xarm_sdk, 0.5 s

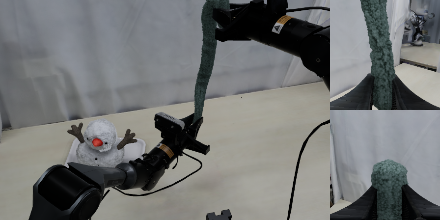R 335 -135 603, 89 44 -11, 44 -90 0, 21. L 372 -109 275, 66 -75 6, -75 -66 0, 16. Camera -255 104 896, 73 -15 -66, -20 -98 0
right.set_servo_cartesian([335.3, -134.7, 602.5, -177.6, -83.7, 24.0])
right.set_gripper_position(181)
left.set_servo_cartesian([372.5, -108.5, 275.3, 4.2, -86.4, 126.8])
left.set_gripper_position(136)

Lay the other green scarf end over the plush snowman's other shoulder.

right.set_servo_cartesian([356.9, -120.2, 588.0, -171.6, -81.6, 18.1])
right.set_gripper_position(0)
left.set_servo_cartesian([411.9, -92.5, 275.1, -97.3, -87.4, 232.7])
left.set_gripper_position(0)
